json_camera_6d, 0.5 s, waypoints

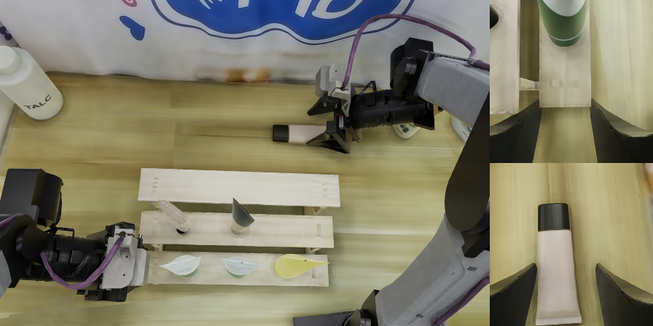R 124 -66 700, -86 7 50, 9 -95 30, 59. L -161 160 587, 75 24 61, -2 94 -34, 48. Camera 658, 7 -32 -95
{"right": {"position": [0.124, -0.066, 0.700], "rotation": [-0.495, -0.304, -0.814, 0.093, -0.950, 0.298], "gripper": 0.059}, "left": {"position": [-0.161, 0.160, 0.587], "rotation": [0.658, -0.237, -0.715, -0.025, 0.942, -0.335], "gripper": 0.048}}

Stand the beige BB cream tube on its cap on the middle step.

{"right": {"position": [0.116, -0.055, 0.704], "rotation": [-0.493, -0.335, -0.803, 0.090, -0.937, 0.336], "gripper": 0.059}, "left": {"position": [-0.161, 0.159, 0.587], "rotation": [0.657, -0.238, -0.716, -0.025, 0.942, -0.336], "gripper": 0.036}}
